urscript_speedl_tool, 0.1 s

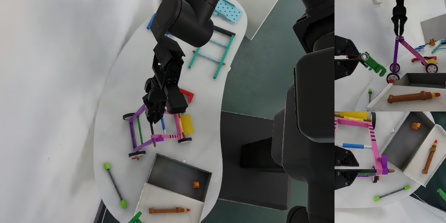R -53 718 150, -20 86 -48, -93 -31 -18, 7. L -46 710 -265, -25 26 93, -23 92 -31, 8. Camera 963, 0 97 24, 100 0 0

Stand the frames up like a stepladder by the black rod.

speedl(in_tool([-0.003, -0.030, 0.002, 0.00, 0.00, 0.00]), a=5) # right
rq_move(255) # right
speedl(in_tool([0.000, 0.000, 0.000, 0.00, 0.00, 0.00]), a=5) # left
rq_move(255) # left
